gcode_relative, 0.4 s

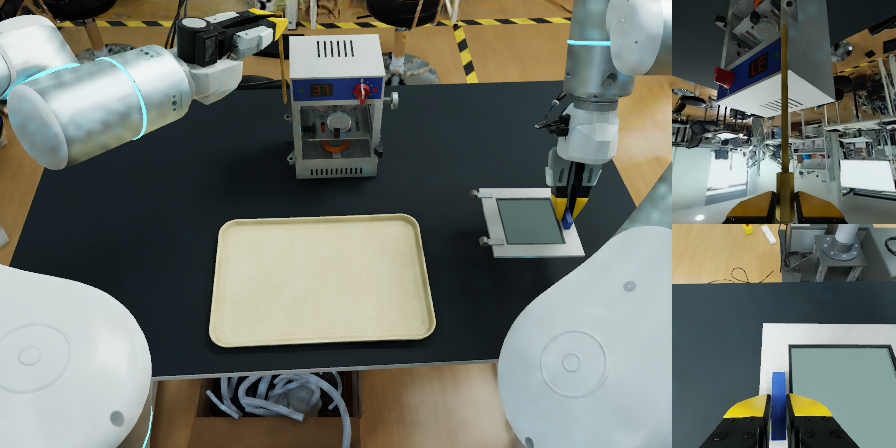R 685 -402 98, -51 0 -86, 2 100 -1, 11. L 847 86 377, 75 -62 -24, 64 77 -1, 13. Camera 76 26 857, 62 -3 -79, -4 -100 1

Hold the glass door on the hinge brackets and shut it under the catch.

T1 G91 G1 X-9.9 Y0.2 Z22.0 A0.0 B0.0 C0.0 S0.0
T2 G91 G1 X0.0 Y0.0 Z0.0 A0.0 B0.0 C0.0 S0.0
